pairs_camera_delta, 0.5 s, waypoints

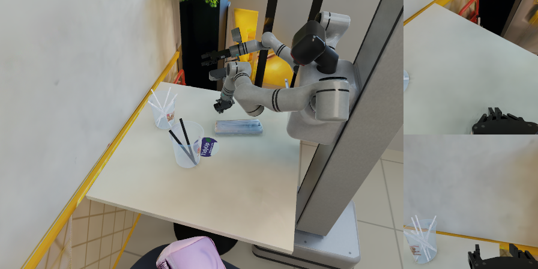R 13 -378 1445, -95 21 22, 0 -70 71, 64. L 92 -114 1377, -13 42 90, 94 -24 25, 8. Camera 963, 0 -70 -71

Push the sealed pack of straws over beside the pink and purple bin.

L: position x=+2 y=+44 z=+12 rotation rx=-0.1 ry=+0.4 rz=+0.0 grip=-1
